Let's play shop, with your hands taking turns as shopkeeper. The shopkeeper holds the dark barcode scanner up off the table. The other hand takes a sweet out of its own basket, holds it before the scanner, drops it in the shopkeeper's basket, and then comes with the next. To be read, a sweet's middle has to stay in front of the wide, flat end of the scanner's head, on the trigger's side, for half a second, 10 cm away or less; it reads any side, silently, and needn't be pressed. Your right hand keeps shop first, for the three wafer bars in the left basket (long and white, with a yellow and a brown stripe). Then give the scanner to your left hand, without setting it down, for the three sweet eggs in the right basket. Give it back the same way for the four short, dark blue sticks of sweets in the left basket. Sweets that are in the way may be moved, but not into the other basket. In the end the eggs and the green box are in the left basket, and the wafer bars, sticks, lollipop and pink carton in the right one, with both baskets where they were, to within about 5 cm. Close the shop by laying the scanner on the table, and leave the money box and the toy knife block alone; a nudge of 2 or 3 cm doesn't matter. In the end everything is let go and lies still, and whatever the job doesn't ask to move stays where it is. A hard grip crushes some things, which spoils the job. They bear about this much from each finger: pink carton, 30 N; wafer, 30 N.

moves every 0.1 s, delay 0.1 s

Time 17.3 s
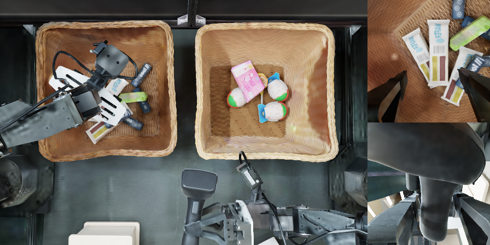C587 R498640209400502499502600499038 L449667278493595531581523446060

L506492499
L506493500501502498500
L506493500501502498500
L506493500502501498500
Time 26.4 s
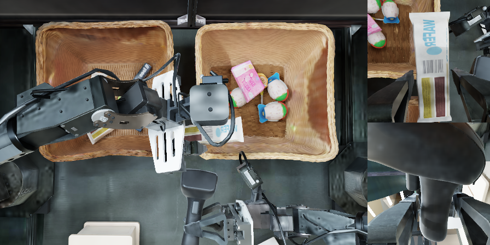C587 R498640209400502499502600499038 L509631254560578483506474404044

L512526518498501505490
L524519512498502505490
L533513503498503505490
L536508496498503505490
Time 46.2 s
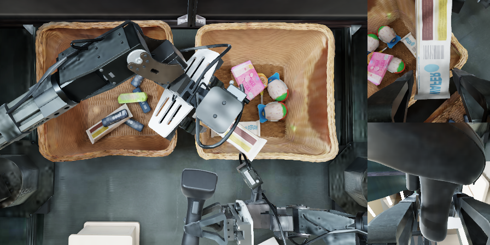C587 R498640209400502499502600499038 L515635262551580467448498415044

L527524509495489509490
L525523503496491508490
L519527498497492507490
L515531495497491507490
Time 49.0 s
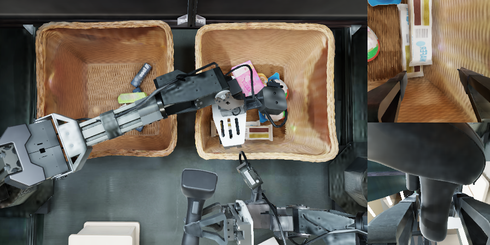C587 R498640209400502499502600499038 L527670257529591472508468406060

L472425506507495499495
L463433507507494500495
L456438508507494500500
L447446510507494500500
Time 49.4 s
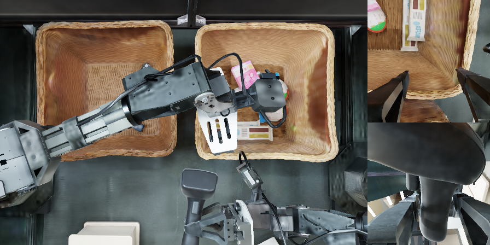C587 R498640209400502499502600499038 L518648257529593480515474405055

L442452512507493501500
L440456514507492502495
L439458513507492502495
L445469511506493502495
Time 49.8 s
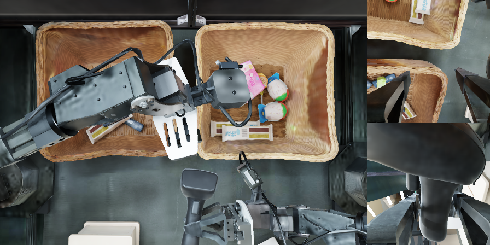C587 R498640209400502499502600499038 L499631259529595488522481404051

L450479511505493502500
L462489510504494502500
L467505509505494503500
L468519509505494503500
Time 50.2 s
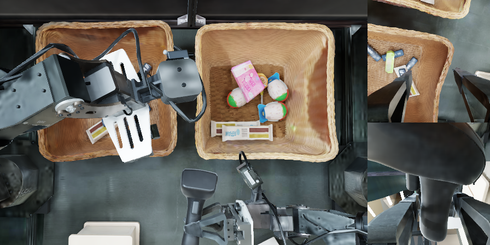C587 R498640209400502499502600499038 L484624260528596494529486405048

L473520508504495502500
L477526509504495502500
L478531509504495502500
L478537508504495502500
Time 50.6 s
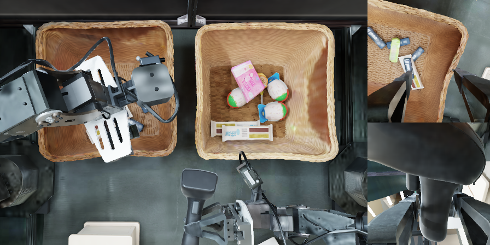C587 R498640209400502499502600499038 L475632261526597499534490407048

L484527508503496502500
L484528508504496502494
L482532508504496502494
L480536508504495502500
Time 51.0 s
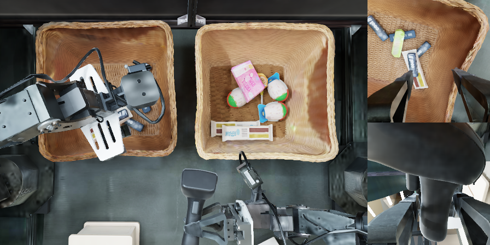C587 R498640209400502499502600499038 L469642261524597503538494408044

L484529508503496502500
L486524508503497502500
L487522507503497502500
L487521507503497502500
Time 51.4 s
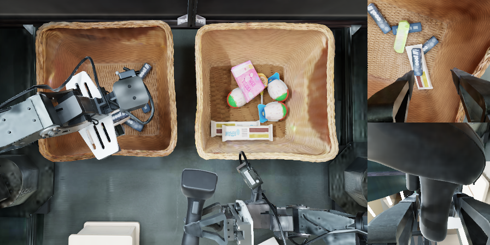C587 R498640209400502499502600499038 L464652262523597507542497409043

L489518507502497502500
L491514507502498502500
L492512507502498502500
L493510506
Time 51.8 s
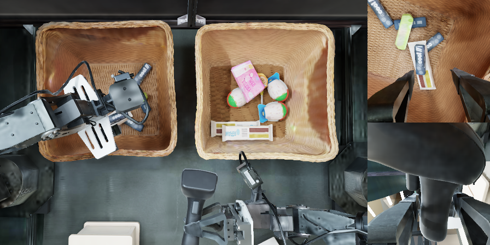C587 R498640209400502499502600499038 L461657262522597509544498410043

L494510506
L494510506
L493510506502498501500
L494508507
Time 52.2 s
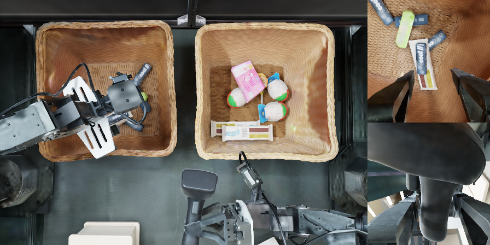C587 R498640209400502499502600499038 L459660262521597509545499411043

L496505506
L497503506
L498502506
L497503506
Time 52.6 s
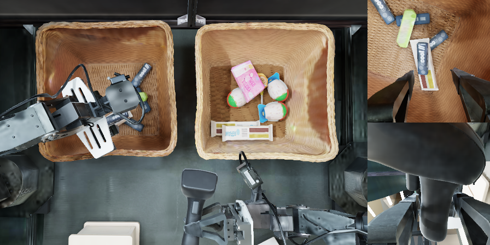C587 R498640209400502499502600499038 L459661262522597510545499411043

L498502506
L498503504
L499502502
L499502501
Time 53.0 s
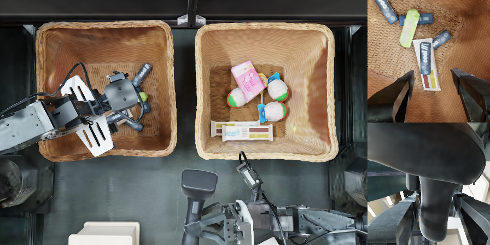C587 R498640209400502499502600499038 L458661263521597512546500411043

L500502501
hold
hold
hold
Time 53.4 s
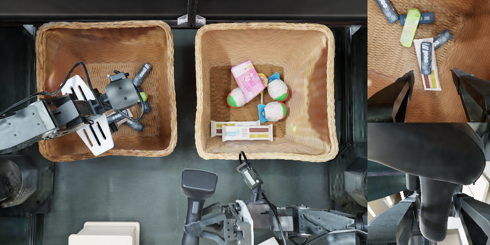C587 R498640209400502499502600499038 L458661264521597511546501411043

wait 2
L497511502496501500500
L494522503492503499500
L491533505489503499500
L491539503488502498500
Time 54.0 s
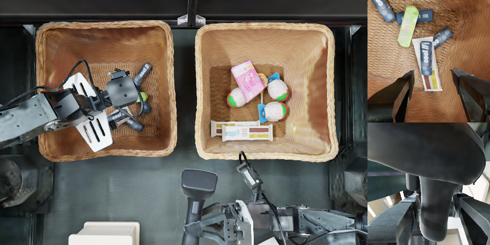C587 R498640209400502499502600499038 L457666265521598505543496410043

L493534502489501499500
L495534499491501499500
L496537497492502499500
L497533496494501499500
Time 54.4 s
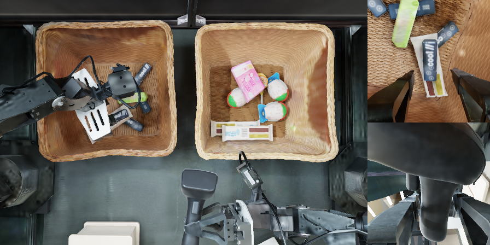C587 R498640209400502499502600499038 L454679266522597493541484410043

L499530495496500499500
L501529494
L501522494
L501515494
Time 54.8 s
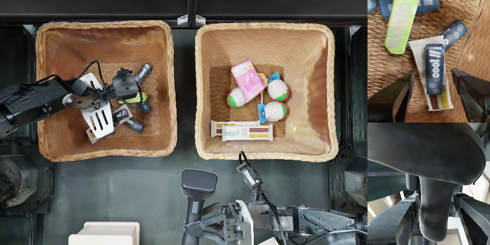C587 R498640209400502499502600499038 L454689265523597489540480411043

L501507495
L501503496
L501501496
L500501495
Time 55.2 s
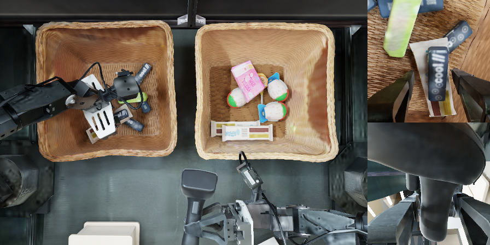C587 R498640209400502499502600499038 L454692265523597489541480411043

L500501496500501500492
L500501496500501500492
L501500497500501500484
L501500497500501500484
L500500497499501500484
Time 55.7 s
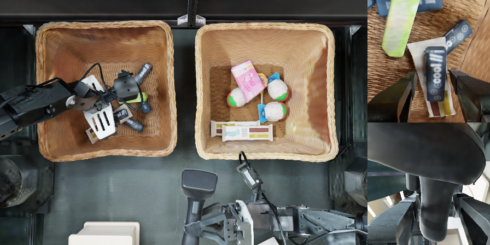C587 R498640209400502499502600499038 L454692264523597489541480411037

L500500497499501500492
L500500498500501500492
L499490502500499500492
L498479506501498500490
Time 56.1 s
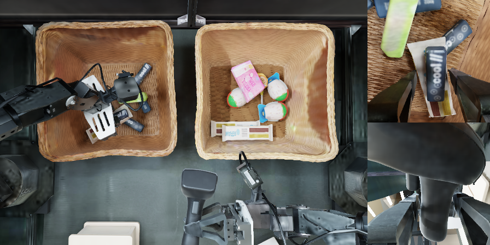C587 R498640209400502499502600499038 L454692264523597488540480411035

L497475513504494501484
L498473524508490501484
L500481521507492500486
L500500500500500500489
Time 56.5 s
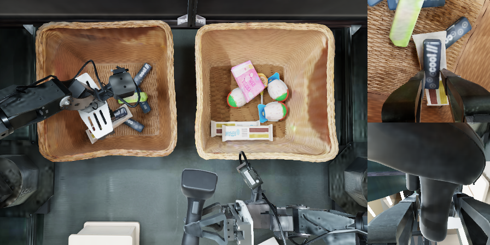C587 R498640209400502499502600499038 L452686266520598492546483413014

L500500500500500500492
L500499501500499500495
L500498504
L500498505
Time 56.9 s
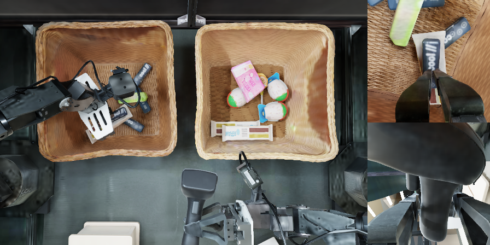C587 R498640209400502499502600499038 L452686265520598492546484413000

L500498505
L499498505501499500535
L500498505501499500535
L500498505501499500525
L500498504501499499506
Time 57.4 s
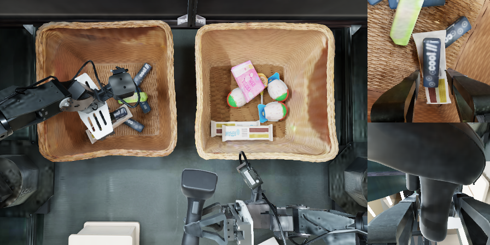C587 R498640209400502499502600499038 L452686265520598492546484413032

L501498503
L501498504
L500499502
L502504502500501498500
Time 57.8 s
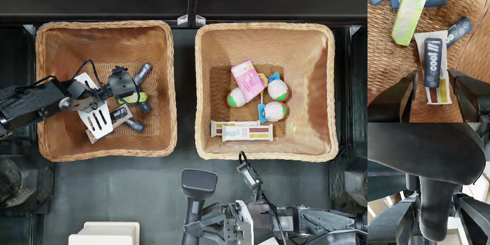C587 R498640209400502499502600499038 L452686266520598493547484413034

L503510500499503497500
L502517499498503498500
L500522496497502499500
L498519495497502500500
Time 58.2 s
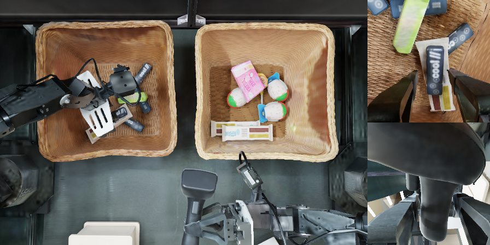C587 R498640209400502499502600499038 L454688267524597493544483412034

L497515495
L496511495
L496508496
L496507495
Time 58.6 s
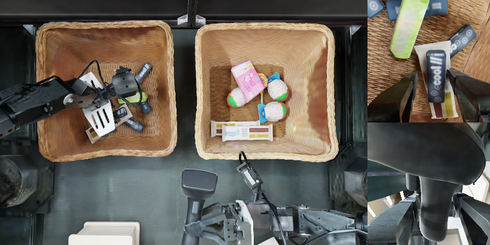C587 R498640209400502499502600499038 L454691267525596492543481412034

L496507495
L496506496498500502466
L496506495498500502466
L497504497499500501479
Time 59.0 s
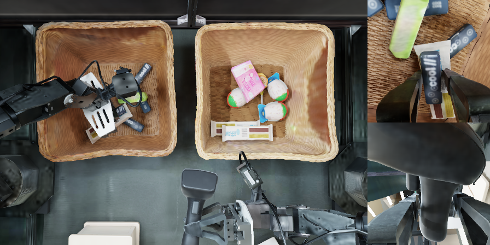C587 R498640209400502499502600499038 L454691266525597491543481412022

L497504497499500501479
L497503497499501501479
L496493500500500501490
L496482504501498502490
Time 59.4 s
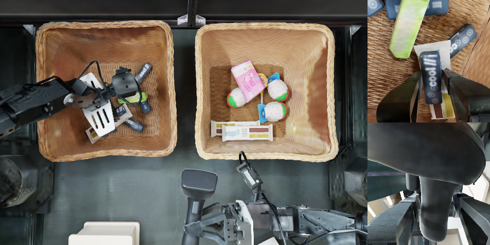C587 R498640209400502499502600499038 L454691266525596491543481412022

L495477512504494502490
L499473520508491500490
L500478526511487500490
L500484530513485501490
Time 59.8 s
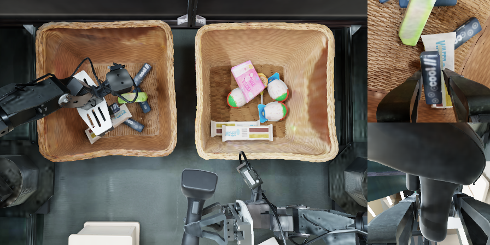C587 R498640209400502499502600499038 L450687269520598497553487416022

L501488531515484502490
L502488531516483501490
L503488530516484501490
L503489530516485501490
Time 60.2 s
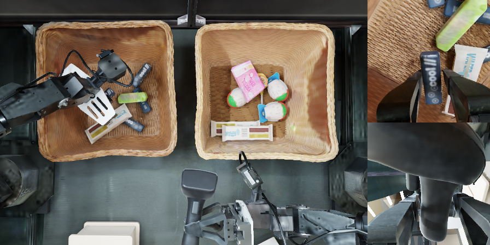C587 R498640209400502499502600499038 L448686277513598513569500428022

L503491530515485502490
L503493528515486502490
L504500524513489502490
L504508520511492501490
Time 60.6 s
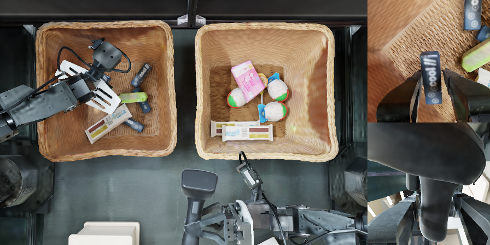C587 R498640209400502499502600499038 L446686286504595530582514445022

L506514514507496500490
L506517510505498500490
L504516504
L504511502
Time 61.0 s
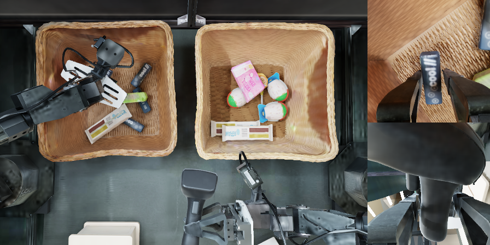C587 R498640209400502499502600499038 L446692290501593537586519452022

L503504501501501499518
L504500501501501499518
L503498501501501499515
L503498501
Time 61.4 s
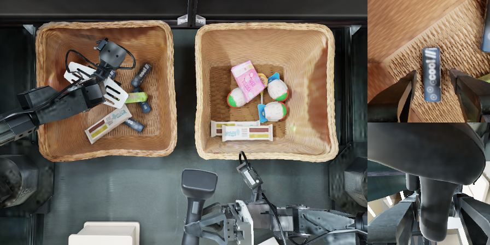C587 R498640209400502499502600499038 L447695290501593538585519452038

L503497501
L502497502
L503497501
L502486500
L502474500500501499500
L503463496496503498500
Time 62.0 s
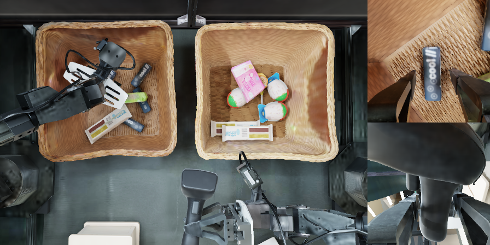C587 R498640209400502499502600499038 L446693290500593537585520451039

L504457493493505497500
L503458490489507495507
L501460488487508495507
L500463486485509494508
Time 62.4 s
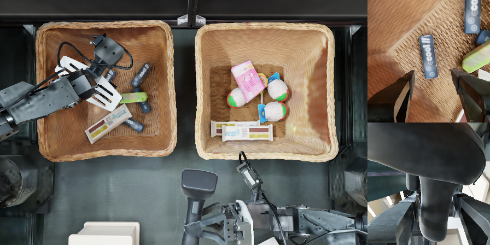C587 R498640209400502499502600499038 L447681286504596527580513441043

L501465484484510494505
L501468482483511494507
L501470480483511494505
L501477479484510495507
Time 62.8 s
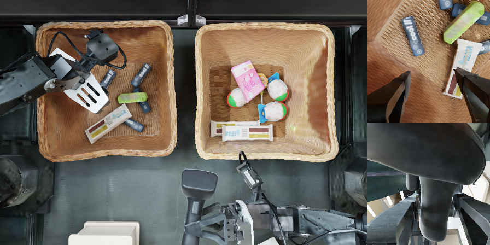C587 R498640209400502499502600499038 L446672279511599505570496429052

L501484480486508495505
L501488483489507495500
L501492486491505496505
L501493490494504497505
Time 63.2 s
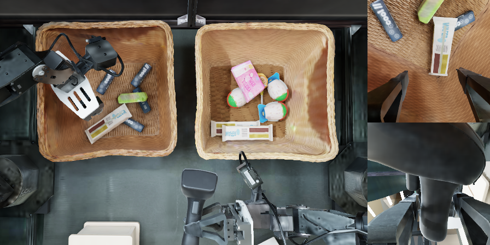C587 R498640209400502499502600499038 L445668272514598487562481423058

L502495492495503497500
L502495493496503497500
L501496493496503497500
L500497492496503497500
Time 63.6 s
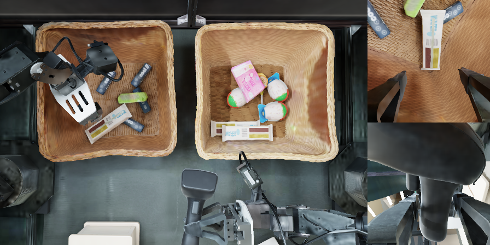C587 R498640209400502499502600499038 L445668268515597479557474422062

L500498493496502498500
L500498495497501499500
L499498498
L500499499
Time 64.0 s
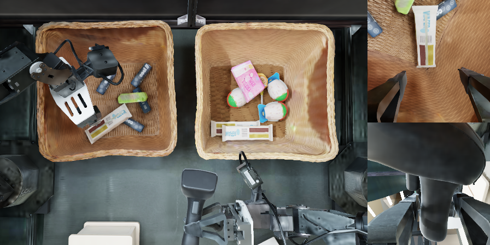C587 R498640209400502499502600499038 L445667266515596476555472421062

hold
hold
L506510500502499497500
L511521501505498496500
L516532500508498495500
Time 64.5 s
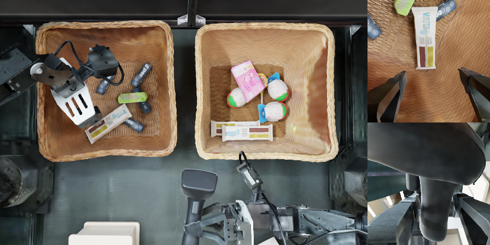C587 R498640209400502499502600499038 L446669266517596478555472421062

L518537497508499495500
L516534497507499496500
L514535495505499497500
L514538495505498497500
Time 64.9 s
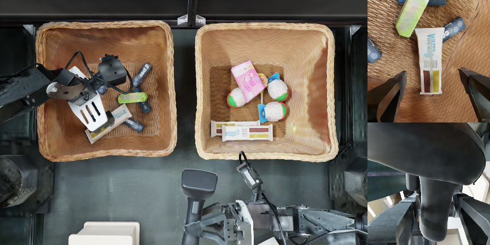C587 R498640209400502499502600499038 L451681266523596487555476420062

L511534495504499498500
L508531494
L506530494
L504524495
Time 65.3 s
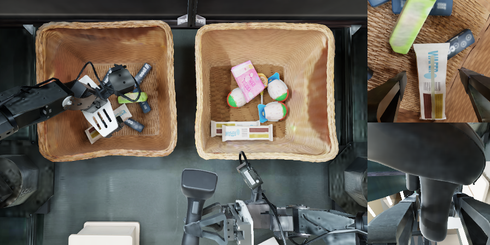C587 R498640209400502499502600499038 L454692265526596492555479419062

L503516495
L502509495
L501505497
L501503497
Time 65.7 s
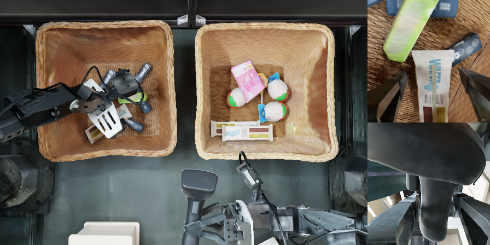C587 R498640209400502499502600499038 L455697265526596492555479420062

L500502497
L500502497500500500492
L500502497500500500492
L501501498500500500484
L501500499500500500484
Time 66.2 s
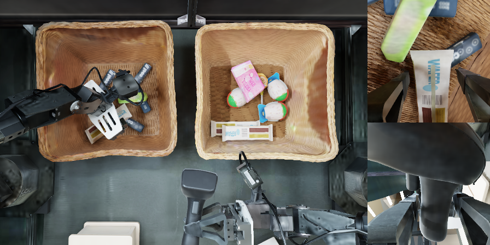C587 R498640209400502499502600499038 L455697264526596492555479419052

L500501499500500500484
L500500500500500500484
L500500500500500500484
L500500500500500500492
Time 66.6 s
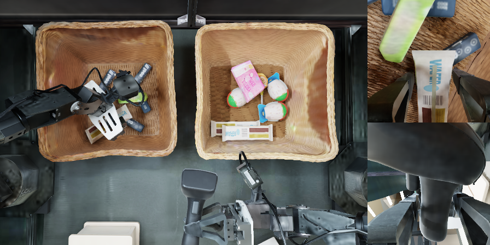C587 R498640209400502499502600499038 L456697264526596492555479419043

L500500500500500500492
L500486502500501499492
L500472504
L509456505501503496490
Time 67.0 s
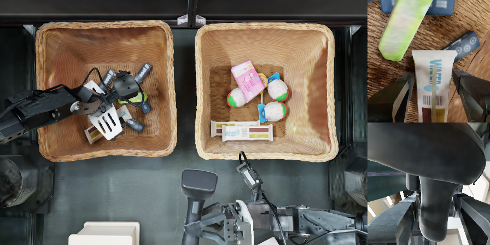C587 R498640209400502499502600499038 L455696263525596491554478419043

L519445507503505493490
L530441504504508490490
L539440500505511488490
L545440495505514486490
